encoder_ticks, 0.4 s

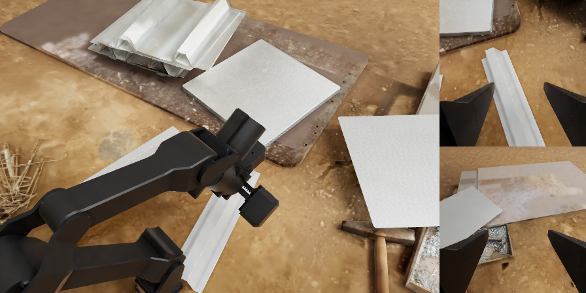R joints 0 69 74 -44 1 -1, 351 -257 294, 77 -3 -64, -2 -100 2, 86. L joints -3 50 32 -41 -5 3, 227 253 101, 52 6 -85, -6 -99 -10, 70. Camera -114 -11 723, 47 44 -76, 68 -73 0
2043,2836,2887,1547,2063,2039,86,2011,2621,2415,1585,1991,2084,70

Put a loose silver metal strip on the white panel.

2043,2836,2887,1547,2063,2039,86,2043,2541,2321,1537,1951,1866,70
